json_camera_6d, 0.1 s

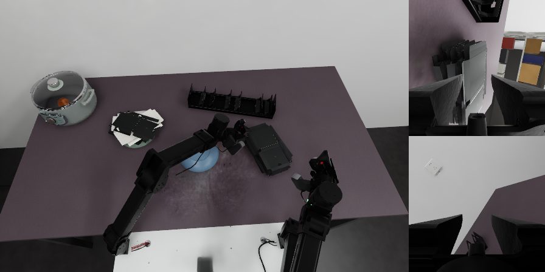R 422 73 782, 44 -75 50, 57 66 49, 44. L 186 -15 1028, 83 -6 55, 41 -60 -69, 44. Camera 986, -1 -51 -86
{"right": {"position": [0.422, 0.073, 0.782], "rotation": [0.700, -0.071, -0.711, 0.566, 0.662, 0.491], "gripper": 0.044}, "left": {"position": [0.186, -0.015, 1.028], "rotation": [-0.369, -0.801, 0.472, 0.414, -0.596, -0.688], "gripper": 0.044}}

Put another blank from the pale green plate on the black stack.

{"right": {"position": [0.422, 0.073, 0.782], "rotation": [0.700, -0.071, -0.710, 0.566, 0.662, 0.492], "gripper": 0.044}, "left": {"position": [0.176, -0.028, 1.002], "rotation": [-0.375, -0.809, 0.453, 0.443, -0.586, -0.678], "gripper": 0.044}}
